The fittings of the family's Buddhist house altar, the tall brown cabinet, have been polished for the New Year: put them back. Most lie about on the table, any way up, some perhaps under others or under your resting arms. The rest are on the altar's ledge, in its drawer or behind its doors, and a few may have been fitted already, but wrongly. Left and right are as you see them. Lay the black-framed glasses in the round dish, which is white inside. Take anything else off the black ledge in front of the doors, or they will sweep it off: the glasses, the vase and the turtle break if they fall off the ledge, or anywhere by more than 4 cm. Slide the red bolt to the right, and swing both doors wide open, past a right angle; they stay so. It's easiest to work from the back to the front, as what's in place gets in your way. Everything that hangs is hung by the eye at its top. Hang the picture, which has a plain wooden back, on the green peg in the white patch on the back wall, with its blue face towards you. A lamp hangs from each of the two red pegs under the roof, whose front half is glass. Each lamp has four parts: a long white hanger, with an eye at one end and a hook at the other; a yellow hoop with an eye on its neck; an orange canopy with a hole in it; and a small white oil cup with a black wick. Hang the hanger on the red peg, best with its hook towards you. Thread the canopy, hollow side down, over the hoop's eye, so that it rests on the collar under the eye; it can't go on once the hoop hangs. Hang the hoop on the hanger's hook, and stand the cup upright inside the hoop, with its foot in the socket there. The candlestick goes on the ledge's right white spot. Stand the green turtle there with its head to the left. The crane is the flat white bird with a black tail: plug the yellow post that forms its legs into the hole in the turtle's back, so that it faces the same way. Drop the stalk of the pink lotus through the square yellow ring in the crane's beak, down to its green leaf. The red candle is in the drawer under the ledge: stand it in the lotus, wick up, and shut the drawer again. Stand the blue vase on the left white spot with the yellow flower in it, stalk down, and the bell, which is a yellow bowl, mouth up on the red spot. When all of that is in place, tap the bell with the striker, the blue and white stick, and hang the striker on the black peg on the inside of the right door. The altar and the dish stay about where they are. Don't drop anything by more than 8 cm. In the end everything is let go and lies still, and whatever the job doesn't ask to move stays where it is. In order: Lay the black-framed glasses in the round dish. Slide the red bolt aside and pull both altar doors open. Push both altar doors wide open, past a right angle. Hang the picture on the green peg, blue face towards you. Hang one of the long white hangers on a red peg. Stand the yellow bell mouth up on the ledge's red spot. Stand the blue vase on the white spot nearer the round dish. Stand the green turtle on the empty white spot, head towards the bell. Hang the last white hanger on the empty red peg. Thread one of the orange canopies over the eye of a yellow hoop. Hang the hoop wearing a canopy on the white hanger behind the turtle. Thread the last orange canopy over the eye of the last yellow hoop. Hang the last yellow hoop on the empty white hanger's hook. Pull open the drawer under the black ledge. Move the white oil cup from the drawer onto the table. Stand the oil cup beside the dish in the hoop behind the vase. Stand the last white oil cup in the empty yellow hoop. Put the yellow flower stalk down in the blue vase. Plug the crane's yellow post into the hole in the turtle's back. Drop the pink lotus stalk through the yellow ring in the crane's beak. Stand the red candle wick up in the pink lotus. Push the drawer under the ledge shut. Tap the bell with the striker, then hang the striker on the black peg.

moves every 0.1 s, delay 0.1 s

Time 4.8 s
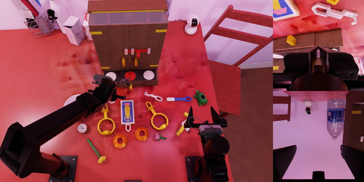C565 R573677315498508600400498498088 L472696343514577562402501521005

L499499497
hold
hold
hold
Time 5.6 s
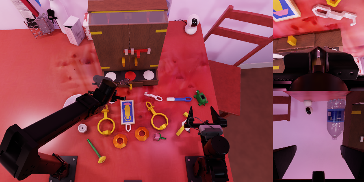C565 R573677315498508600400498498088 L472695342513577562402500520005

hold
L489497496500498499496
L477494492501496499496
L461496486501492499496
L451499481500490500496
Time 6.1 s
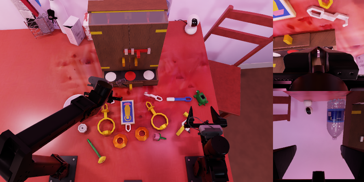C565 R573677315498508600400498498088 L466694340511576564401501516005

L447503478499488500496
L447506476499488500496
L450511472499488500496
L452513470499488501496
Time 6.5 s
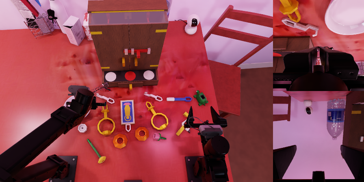C565 R573677315498508600400498498088 L446695331502576565400501501005

L455516468499487501496
L455519467499487501496
L465518472499489500496
L474515478500492500496
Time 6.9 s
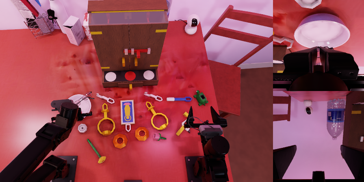C565 R573677315498508600400498498088 L431700320492577564401501486005

L486508489500496500496
L495502496
hold
hold
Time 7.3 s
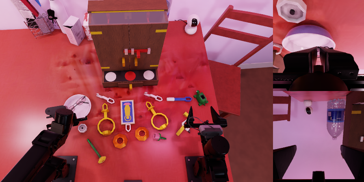C565 R573677315498508600400498498088 L424704314487577562402500479005

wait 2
L500502501
L500505501501501500496
L500507501501502500496
L500508501
L500508502500503499496
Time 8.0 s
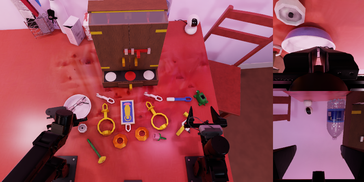C565 R573677315498508600400498498088 L424706314487577563402500480005

L500508502
L501505501
L501502501
hold
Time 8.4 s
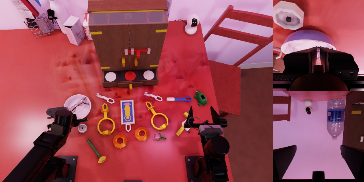C565 R573677315498508600400498498088 L424708314489577563402501482005

hold
hold
hold
hold
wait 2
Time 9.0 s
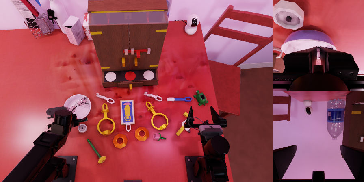C565 R573677315498508600400498498088 L424708315489577563402501482005

L500501499500500500515
L500501499500500500515
L500500500500500500511
hold
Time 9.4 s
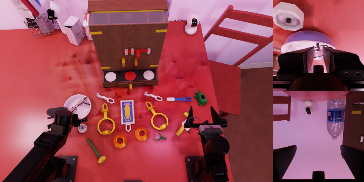C565 R573677315498508600400498498088 L424708314489577563402501482018

hold
hold
hold
R495489503501499506460 L501487494
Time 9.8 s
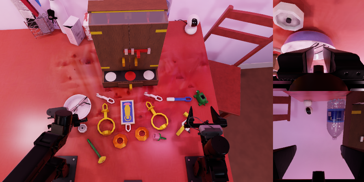C565 R573677315498508600400498498088 L424708314489577563402501482019

R491478506501497513460 L503475488
R484460514502496523466 L508469495503498497536
R478447521504495531486 L512471505505495494536
R473448527503495535495 L520473525510492487522
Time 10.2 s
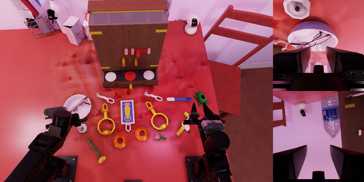C565 R569674318493510599401484494045 L426700313491575565401503483032

R472452531501495535500 L526475540514490482500
R469459534500495534500 L532475548517490479500
R466464536499495533500 L535473550518490477500
R463471537498495532500 L537473548518491475500
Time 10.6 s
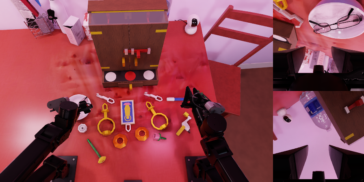C565 R555658331480507598420442488041 L437691327499565576407528476054

R462474537498495531500 L539473546517491473500
R459481535497495530500 L541474544516492471500
R457485534497496529500 L543474542516493469500
R456492532496496528500 L546476538516495466500
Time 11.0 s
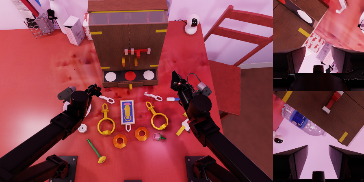C565 R539653344471505596447416488041 L452683344510547587424561476054

R455496531496495527500 L548477536516496464500
R454500528495495526500 L549480531515497462500
R452504526495495526500 L549482527514499461500
R454507524495496524500 L547485519512501460500
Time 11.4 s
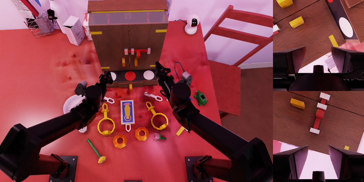C565 R521655355464502593476403493041 L471678358522524595459590487054

R457510523494496521500 L545488514511502460500
R469504523497498514500 L532491517507502472500
R479499524499500509500 L519493521504501485500
R487496525500501504500 L511496524502500494500
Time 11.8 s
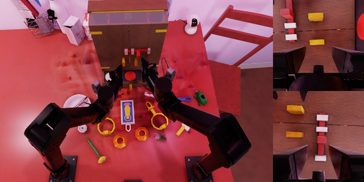C565 R507660363459501591498400500041 L485674365529502596498600499054

R489496524 L509502524
R494499516 L505504514
R498501508 L503505505
R499501503500500500460 L502506500498501501460
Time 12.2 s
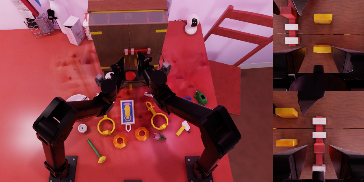C565 R503659370460499592500400499041 L487673372528498596502600501054

R499500503500500500460 L502506500498501501460
R499499503500500500475 L502503500499501500460
R500502503499500500481 L502499500500501500467
R500502503499500500481 L502499500500501500467
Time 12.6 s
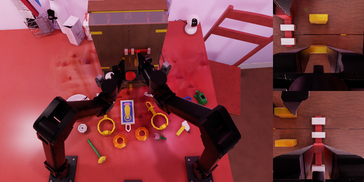C565 R503658370460499592501400499020 L487675372528501596501600499034

R499502503499500500481 L502500500500501500467
R499502503
R500502503
R500502503
R499502503
R499502503
R500502503
R499502503
R499502503
R499502503
R509501503499500499506 L501499500500501500506
R517501504
R525501504
R527500504
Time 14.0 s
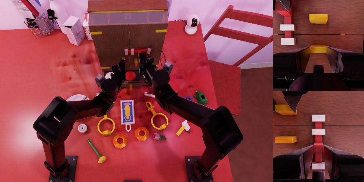C565 R506658370459499591501400499020 L487675372529501596501600499034

R522501495
R518501486
R515500481
R517500482
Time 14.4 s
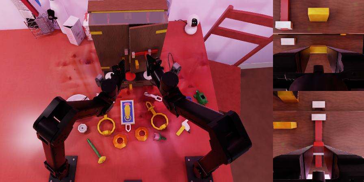C565 R513658368459500591500400500020 L488675372529501596501600499034

R520501485 L498500485
R522501488 L494500471
R524500491 L487499464
R526500493 L483499464
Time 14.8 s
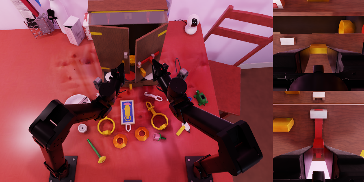C565 R520658360458499591500400500020 L486675366531501595500600499034

R529500497 L477500467
R530500500 L474500470
R532500504500503500500 L470500474
R534500507500504500500 L466500477
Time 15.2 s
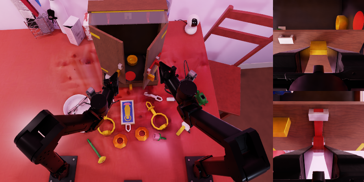C565 R527658358456499590500400500020 L480675355532501595500600499034

R535500511500506500500 L462500481501497499500
R537500514500508500500 L460499485501497499500
R537500518500504500500 L457499491501496499500
R536500521500500500500 L456500495500496499500
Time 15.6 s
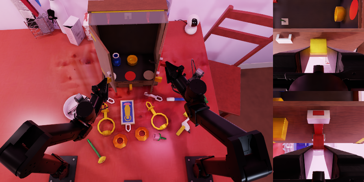C565 R535658359450499587501400499020 L467675347534501594500600499034

R531500521500494500500 L454499500500495500500
R525500519500491499500 L454499504500494500500
R515500513500494499500 L465500505501493499500
R508500507 L467499509501493499500
